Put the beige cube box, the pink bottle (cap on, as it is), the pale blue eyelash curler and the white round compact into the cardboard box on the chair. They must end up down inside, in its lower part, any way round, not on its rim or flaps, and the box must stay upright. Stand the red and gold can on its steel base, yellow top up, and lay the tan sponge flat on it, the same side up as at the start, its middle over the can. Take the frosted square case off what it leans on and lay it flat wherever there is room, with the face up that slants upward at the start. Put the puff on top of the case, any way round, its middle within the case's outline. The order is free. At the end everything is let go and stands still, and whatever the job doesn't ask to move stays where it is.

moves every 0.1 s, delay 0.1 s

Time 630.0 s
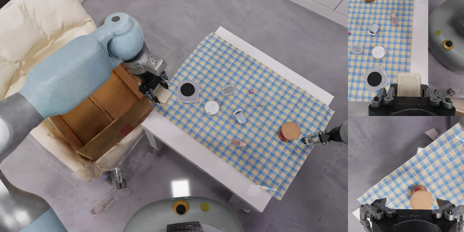C574 R617737298495598517404500472103e612589232 L490716325527596488443506418042e412626268

L468484505503501501490
L469486506503501501490
L468490505503502500490e492485485
L467493506503502500490e493484485
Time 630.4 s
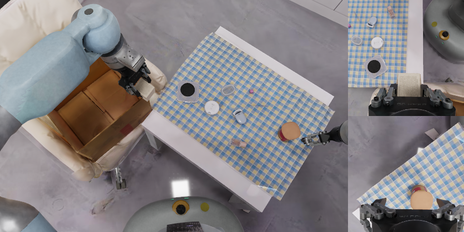C574 R617737298495598517404500472103e612589232 L477709327526596492441509420042e406622262

L464500508503501502490
L466505507503501501490
L469512505
L472518505501501501490e497498496
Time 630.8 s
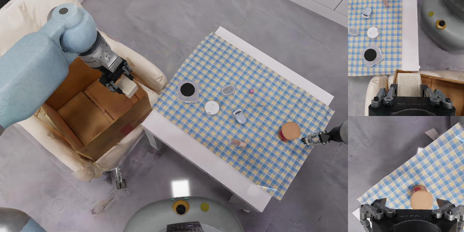C574 R617737298495598517404500472103e612589232 L463710330525597495439512422042e402619257

L476525504e502498501
L478526504500501502490
L482528503500502502490
L485531502
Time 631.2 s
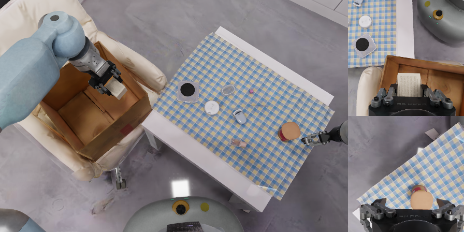C574 R617737298495598517404500472103e612589232 L453720332523597495437511423042e401621257

L487533501499501501490
L488534501498501502490e505509510
L492534501e508510512
L493534501498502501490
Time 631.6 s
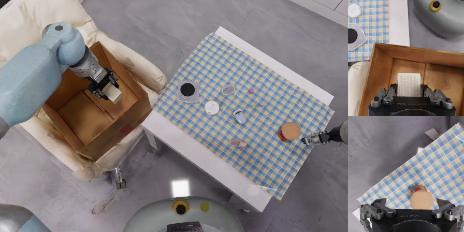C574 R617737298495598517404500472103e612589232 L448733332521598494435509424042e402626260

L493535500498502502490
L495535501498502502490
L497534500498502501490
L497535500498501501490
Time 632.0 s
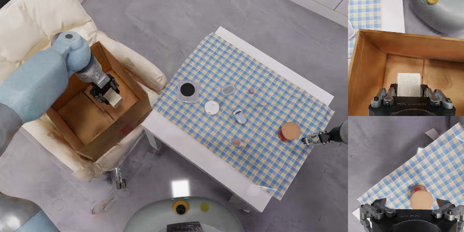C574 R617737298495598517404500472103e612589232 L446747333518598491433506426042e405632265

L497536499498501502490
L498534500498502502490
L499521500
L500517500
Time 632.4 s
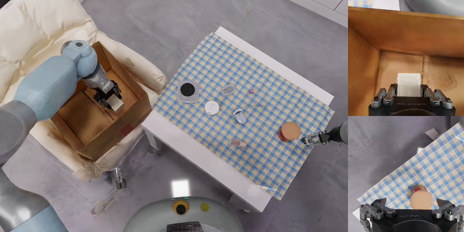C574 R617737298495598517404500472103e612589232 L445760332516598488432502427042e408639270

L500518501500501500490
L500516499
L500511500
L501509501500501501490
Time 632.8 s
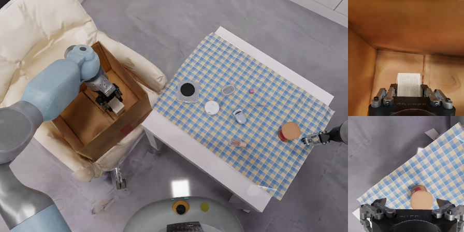C574 R617737298495598517404500472103e612589232 L445767332516598487431502428042e409643272

L501510500
L501510500
L500506501
L501505500e498508500
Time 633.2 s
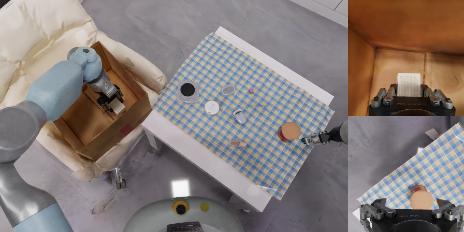C574 R617737298495598517404500472103e612589232 L445770332515598487431501428042e410645273

L501505500e498508500
L502506499
L501505501
L501504501
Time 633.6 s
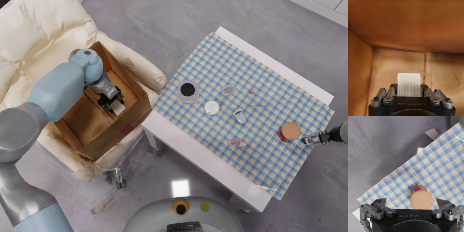C574 R617737298495598517404500472103e612589232 L445772332515598486430501428042e410647273

L502504501
L502504501
L502503501500501500523
L502501501500501500523
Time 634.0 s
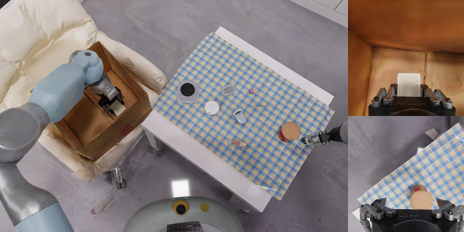C574 R617737298495598517404500472103e612589232 L445774332515598487430501428043e410648273

L502500501500500500520
L501500500500500500506
hold
hold
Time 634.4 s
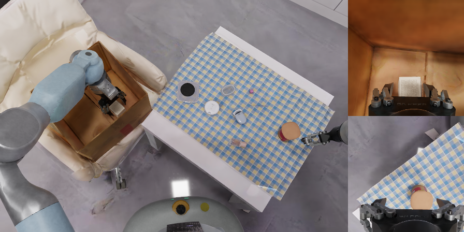C574 R617737298495598517404500472103e612589232 L445774332515598487430501428063e410648273

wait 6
L500490501
L499480502
L497461504501498499500
L498447504501497498500
L502439505503495497500
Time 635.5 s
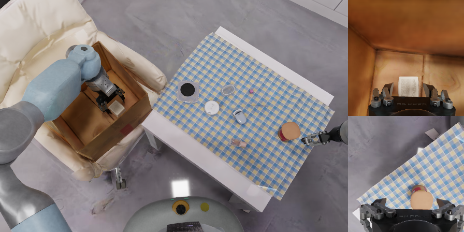C574 R617737298495598517404500472103e612589232 L444764332516598486431501427063e408643271

L506439504505494496500
L511441501505493496500
L517442501505493495500
L527446501506494495505
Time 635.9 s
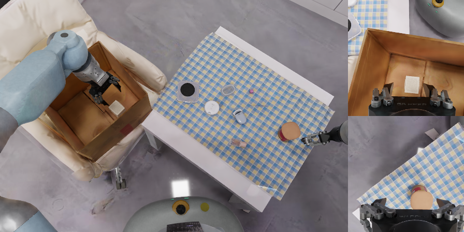C574 R617737298495598517404500472103e612589232 L448740333522597494439508421063e402630262

L532449501507494495505
L536461499507495494507
L535472499506494494505
L535484497505494495507
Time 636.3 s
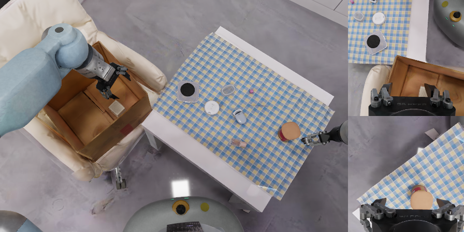C574 R617737298495598517404500472103e612589232 L460722334529596505448520417070e399622255

L535488498505495495505
L535494497504495494506
L535498499503494494500
L536503498502494495500
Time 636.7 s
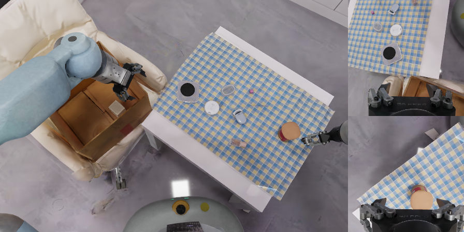C574 R617737298495598517404500472103e612589232 L475718334536592515458530414077e398621254

L536506497501495495500
L536510496500495495500
L534512498499495496500e511503513
L534515497498495496500e514505516
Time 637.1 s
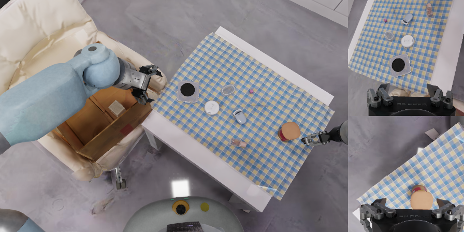C574 R617737298495598517404500472103e612589232 L489721334541589519469534411078e401622257

L532516498497494496500
L530519497495494496500
L531519499495495496500
L529520501495494497500
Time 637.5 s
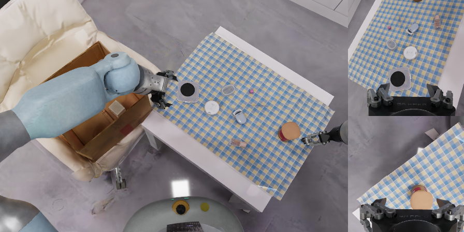C574 R617737298495598517404500472103e612589232 L502727333544588518478530407078e407626264

L528521501494494497500
L527522501493494497500
L525524502492493498500
L525525502492493498500
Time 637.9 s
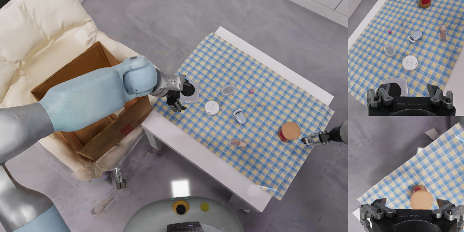C574 R617737298495598517404500472103e612589232 L514737333546588514488521403078e414633272

L524525502492493498500
L523526502492493498500
L522526503493493498500
L512516503496495499500
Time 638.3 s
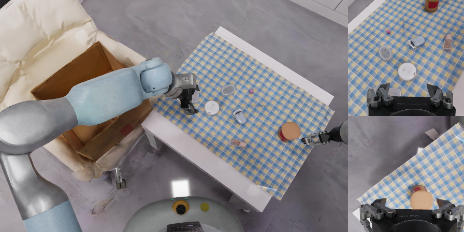C574 R617737298495598517404500472103e612589232 L524747332548588508498510401078e422641278

L509514503497496499500e512507506
L511514504497496499500e513508506
L508514501497497500500
L504510502498497500500
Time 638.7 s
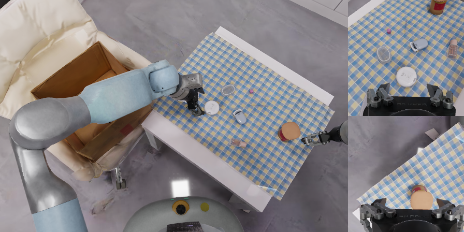C574 R617737298495598517404500472103e612589232 L529753332548587506503504400078e427646281

L505507503
L506507502499498499500
L506507501498497499500
L502504502
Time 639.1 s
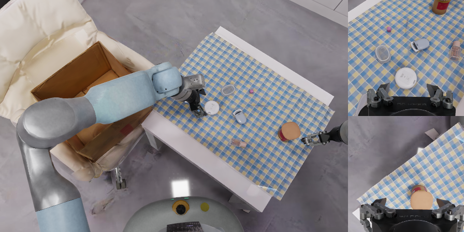C574 R617737298495598517404500472103e612589232 L531757333549587505506502400078e429649282

L503504502
L503504503
L504505501500498499500
L503504502
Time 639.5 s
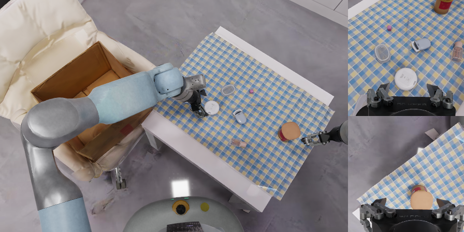C574 R617737298495598517404500472103e612589232 L532759333549587505508502400078e430650282

L502504500
L502504501499499500500
L503503502
L502502502
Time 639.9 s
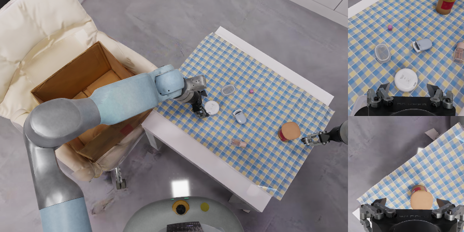C574 R617737298495598517404500472103e612589232 L533761333549587505509501400078e431652283

L500500501
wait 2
L502502501
L503505502
L507512503
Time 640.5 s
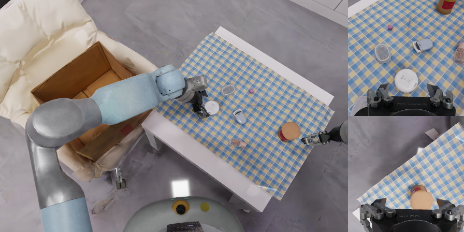C574 R617737298495598517404500472103e612589232 L533761333549587505510501400078e432653283

L509517504
L509519503
L508518503
L505512503
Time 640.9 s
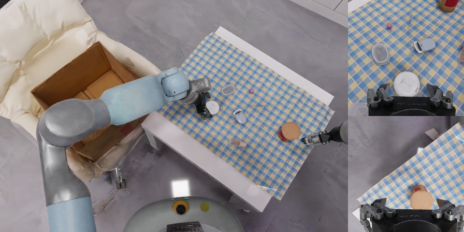C574 R617737298495598517404500472103e612589232 L537767334549587505510500400078e435657284

L502507502
L500504503
L501503502
L500502501500500500460e497506499
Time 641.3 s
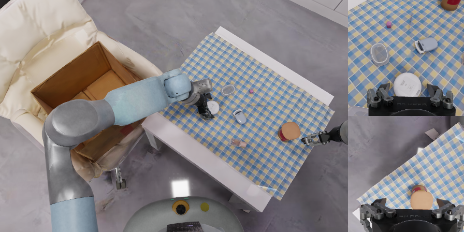C574 R617737298495598517404500472103e612589232 L539770334549587505510500400078e437659284

L499501501500500500460e497506499
L499500501500499499460
L499500502500499500460
L500500501500500500460
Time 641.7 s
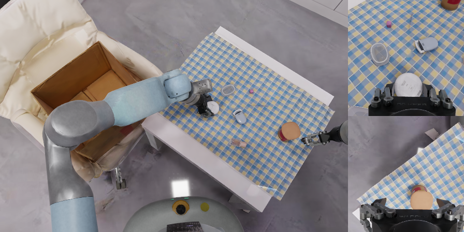C574 R617737298495598517404500472103e612589232 L538770334549587505510501401058e437661284

L500500501500500500460
L500495501
L499491501
L497478501
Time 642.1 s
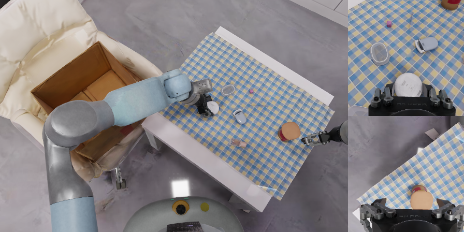C574 R617737298495598517404500472103e612589232 L538770334549587505510500401058e436660284

L494468501
L490458501
L487455499
L486459500
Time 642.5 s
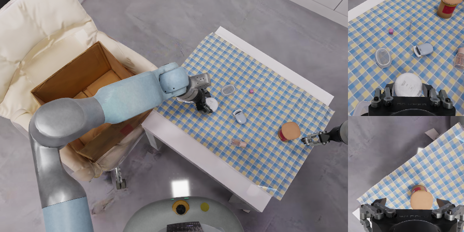C574 R617737298495598517404500472103e612589232 L535757334549587505510500401058e432652283

L488463499
L493479499e495479495
L499492500e501487498
hold
